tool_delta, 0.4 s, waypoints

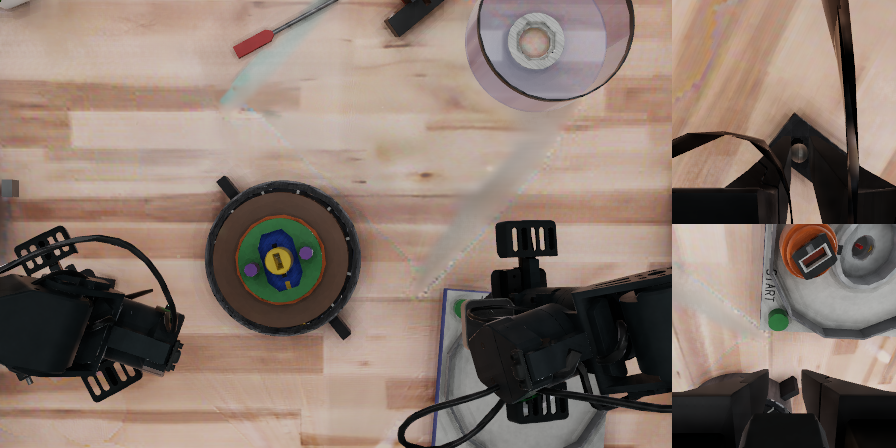R 158 726 -93, -32 94 -10, 4 -9 -100, 21. L -277 820 -101, -22 97 -13, -47 1 88, 9. Camera 856, 0 100 0, 100 0 0

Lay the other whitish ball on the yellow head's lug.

R500500500500500500499 L465478431496483469495
